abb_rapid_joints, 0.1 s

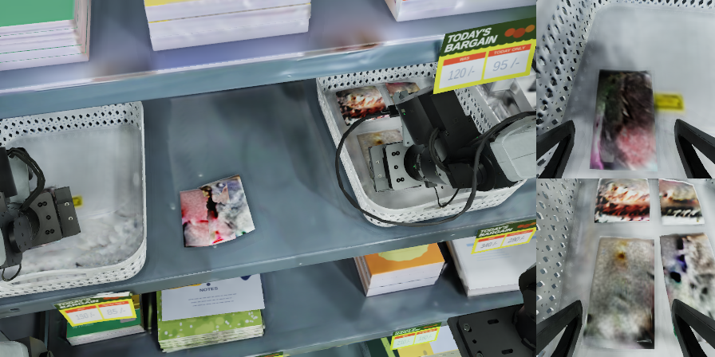R joints 25 78 23 4 16 17, 294 -222 41, 67 1 -74, 4 -100 3, 86. L joints 6 74 18 9 -2 0, 296 346 36, 67 11 -74, 13 -99 -2, 96. Camera -205 86 695, 60 -12 -79, -19 -98 0
T_ROB_R: MoveAbsJ [25.3,78.0,23.0,4.2,16.3,16.5], vmax, fine, tool0;
T_ROB_R: g_MoveTo 85.5;
T_ROB_L: MoveAbsJ [5.7,74.0,17.8,8.9,-2.1,-0.3], vmax, fine, tool0;
T_ROB_L: g_MoveTo 96.2;

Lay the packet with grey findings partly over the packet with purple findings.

T_ROB_R: MoveAbsJ [24.5,82.6,22.5,10.1,14.4,16.4], vmax, fine, tool0;
T_ROB_R: g_MoveTo 86.4;
T_ROB_L: MoveAbsJ [6.0,77.6,15.0,19.3,0.8,1.5], vmax, fine, tool0;
T_ROB_L: g_MoveTo 96.4;
